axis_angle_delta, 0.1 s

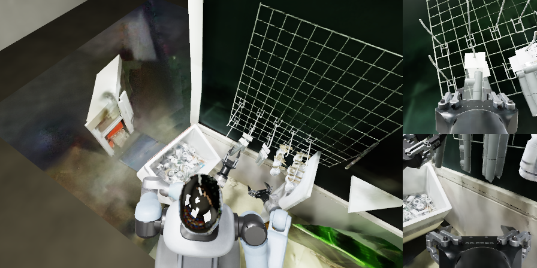R 300 -325 556, 78 23 -58, 27 -96 -2, 104. L 452 -189 710, 85 -43 30, -36 -90 -26, 43. Camera -115 -4 1821, 51 2 -86, 7 -100 1

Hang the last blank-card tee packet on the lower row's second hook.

left position: 0.0 0.0 0.0; rotation: -0.37 0.46 0.81 0.1; gripper: 5.7
